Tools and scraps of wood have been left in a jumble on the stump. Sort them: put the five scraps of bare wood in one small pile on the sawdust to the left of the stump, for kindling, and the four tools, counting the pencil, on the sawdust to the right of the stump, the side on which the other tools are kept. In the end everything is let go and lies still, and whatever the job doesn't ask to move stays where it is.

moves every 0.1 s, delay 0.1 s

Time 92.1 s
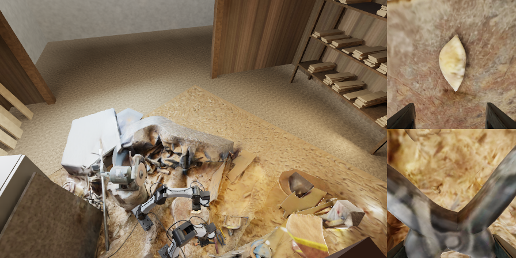C546 R518930356500600500540499408060 L507894409500600501503501400058

R493551495500505502500 L505554498
R498543498501503499500 L504546497
R503534501502502497500 L508535498500502496500
R505522503503501496500 L510522498500502495500
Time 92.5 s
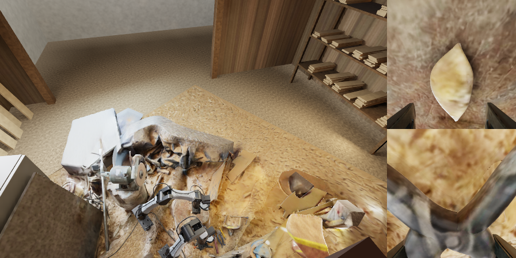C546 R515945354496600497537499407060 L505910409495600501503501400058

R503516502502501497500 L509516498500502496500
R501508501502501498500 L507513498499502497500
R499506499 L504513498
R499505499 L502510497
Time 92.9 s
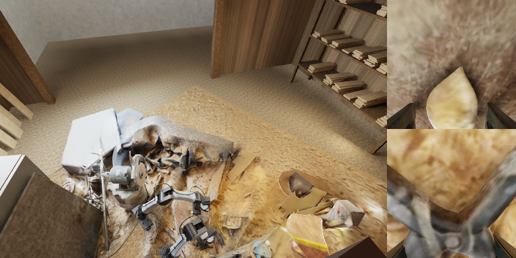C546 R516948355497600498536499407060 L507914409499600501503501400058

R499505499 L500508497
R499505499501501499516 L500508497499502500495
R499505499501501499516 L500508497499502500495
R498504499501501499511 L500508498500502500491
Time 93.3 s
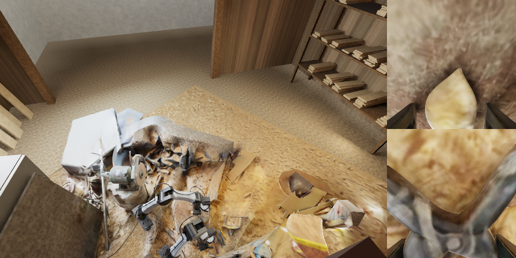C546 R517948355499600499536499407069 L507914409499600500503500400055

R496503497 L500508499500502500491
R494503497 L500508500501501500491
R494502497 L499508501501501500491
R494503497 L499508502502501500491
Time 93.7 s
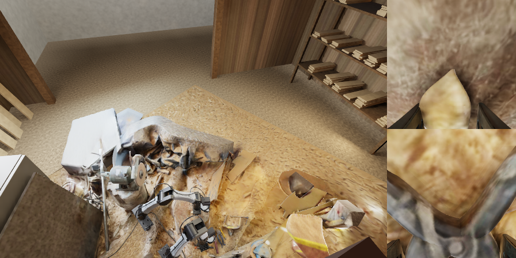C546 R517948356499600499536499407075 L508914407499600498503498400041

R494503497 L499508503502501501491
R494502497 L499508505503501501491
R494502497 L499507505503501501491
R494503496 L499507506503501501495
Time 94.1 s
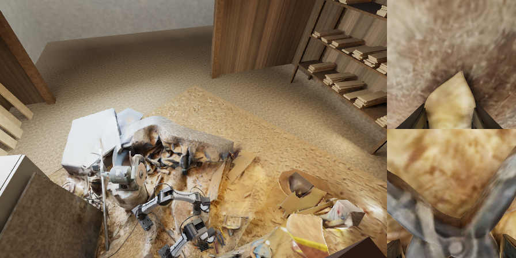C546 R517948356499600499536499407075 L508914407499600497502497400036

R494503497 L499507506503501501495
R494490497 L499496506503501501495
R494478497 L499484506503501501506
R495457497500499501500 L500462506503501500500
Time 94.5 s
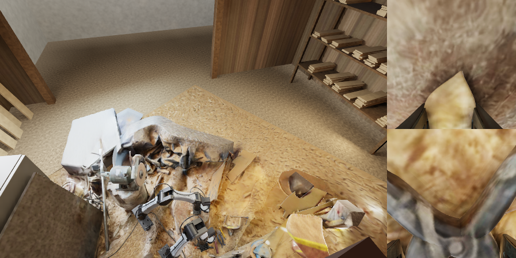C546 R517947356499600499536499407075 L508914407499600498502498400036

R495439497500498501500 L500441505
R493427496499491501500 L493424509502500500500
R489424494498485503500 L482414513501499500500
R491423495497478504500 L459427527501496500500
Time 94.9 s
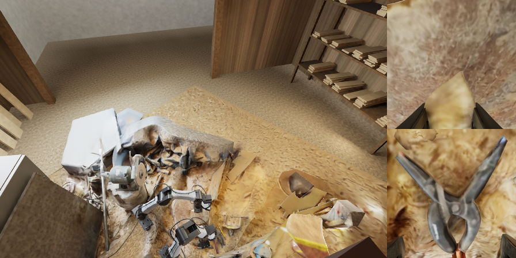C546 R520926357504600502540500408075 L509900408499600499503499400036

R492424496496474505500 L441443540501493500500
R503434502496469506500 L429465549501491501500
R512444507496466506500 L430480551501491501500
R524459514496464505500 L436489549502493499500
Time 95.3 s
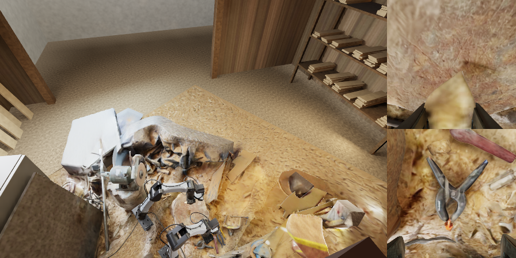C546 R525906360505600503559499419075 L492888420498600498514499401036

R531472517495464506500 L441490549503494497500
R531486517495466506500 L443488550503494495500
R531491517496469506500 L444487551504494494500
R524494513497474505500 L443488551504495495500
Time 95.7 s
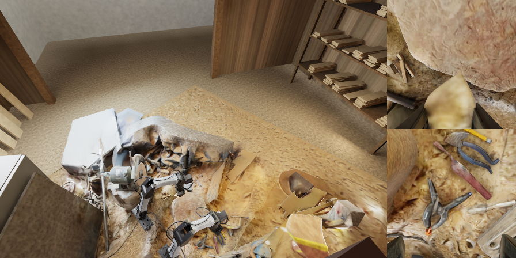C546 R541896370504600502583498445075 L468887438496600497529498404036

R519495510498477504500 L443490549504496496500
R506497503498484504500 L443494548504496497500
R497499499498490504500 L442497548504496497500
R493501496498495504500 L445512544504496498500
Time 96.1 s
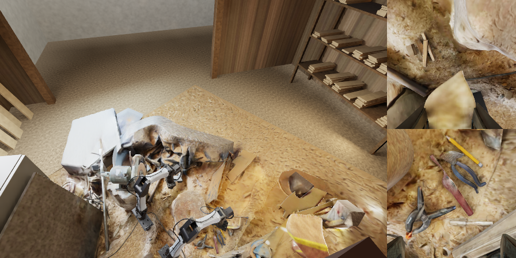C546 R548894373503600502591498459075 L450888452498600497540498408036

R494501497499497504500 L450525541504496498500
R495501498499498503500 L464545530504497498500
R496501499500498502500 L477559525504498498500
R496501499 L492571517504499498500
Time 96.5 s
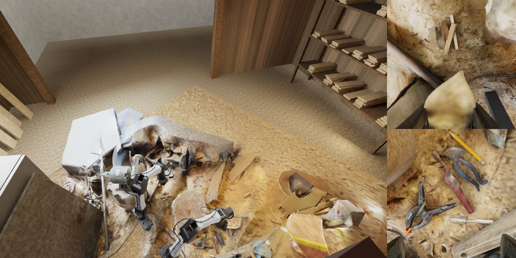C546 R547894373502600501592499461075 L432901463498600496551498414036

R496501499 L500574515505499498500
R496501498 L505566516507499497500
R496501499 L507558517509498496500
R496501499 L507544518509498496500
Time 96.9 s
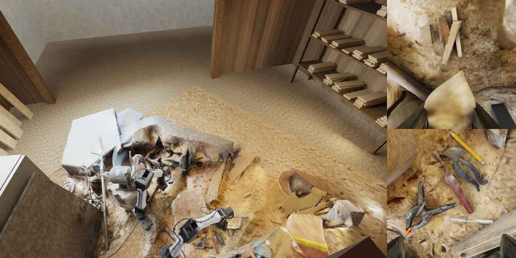C546 R547894373502600501592499461075 L430922463496600494552496414036

R496501499 L506535516508497496500
R496501499 L506519515507498497500
R496501499 L504508512505498498500
R496501499 L503501508504499498500
